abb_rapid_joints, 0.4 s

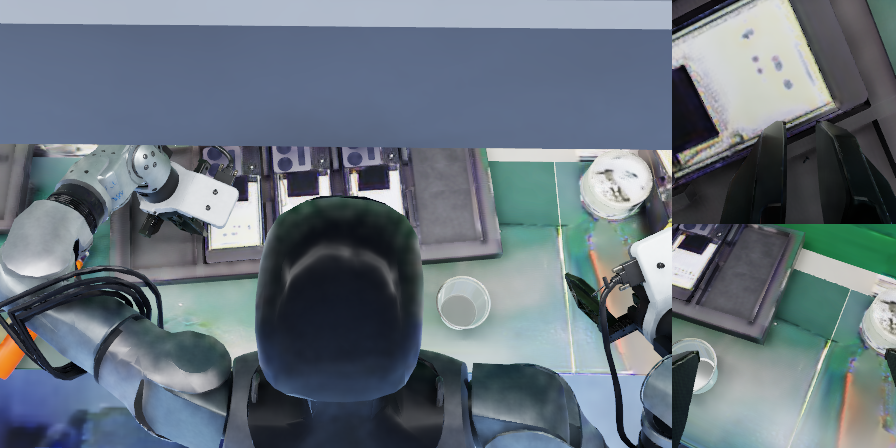R joints 11 -38 -67 -51 16 73 85, 171 -264 218, 71 37 -60, 45 -89 -2, 82. L joints -75 74 -87 16 -22 -14 -63, 253 189 57, -12 -35 -93, -94 34 -1, 12. Camera -97 8 1044, 34 1 -94, 4 -100 0
T_ROB_R: MoveAbsJ [10.7,-37.6,-66.9,-51.0,16.0,72.8,84.5], vmax, fine, tool0;
T_ROB_R: g_MoveTo 81.8;
T_ROB_L: MoveAbsJ [-75.2,73.9,-87.5,16.4,-21.9,-13.8,-62.5], vmax, fine, tool0;
T_ROB_L: g_MoveTo 12.5;

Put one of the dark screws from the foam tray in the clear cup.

T_ROB_L: MoveAbsJ [-74.5,73.6,-87.6,20.9,-21.5,-17.3,-63.6], vmax, fine, tool0;
T_ROB_L: g_MoveTo 13.0;
